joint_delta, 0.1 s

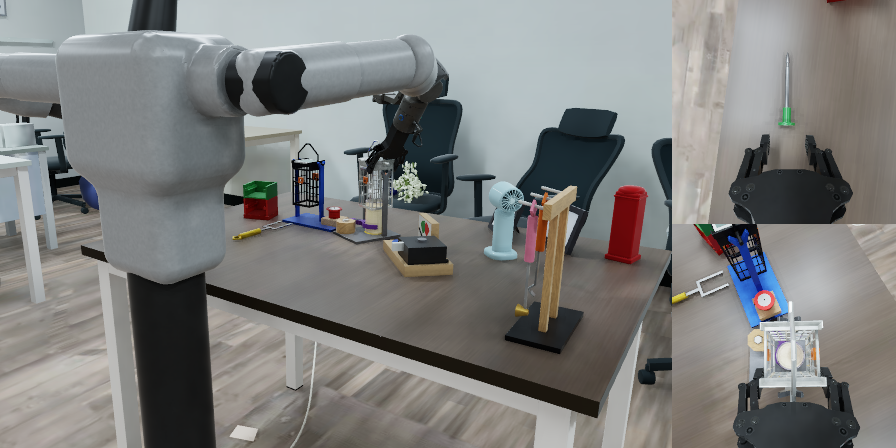R joints 96 12 -109 -38 66 33 53, 635 -43 183, 23 52 -82, 91 -41 -1, 67. L joints -80 103 106 -123 -106 30 31, 350 422 60, 50 5 -86, 11 -99 1, 43. Camera -606 -781 417, 79 56 -26, 58 -81 0

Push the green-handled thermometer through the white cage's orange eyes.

R491504501494501495489459 L500500500500500500500499
